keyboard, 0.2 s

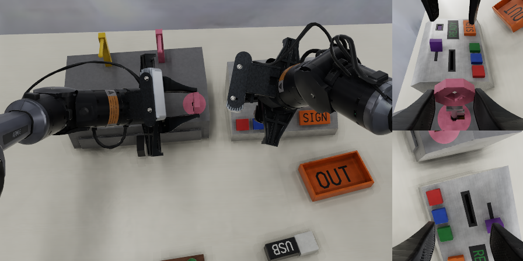R 113 581 446, -18 84 52, 22 -48 85, 49. L -12 598 446, 85 39 35, 7 57 -82, 36. Camera 729, 0 84 55, 100 0 0

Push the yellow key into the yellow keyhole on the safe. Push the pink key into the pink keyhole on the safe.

L> d1 f3 w2 x36
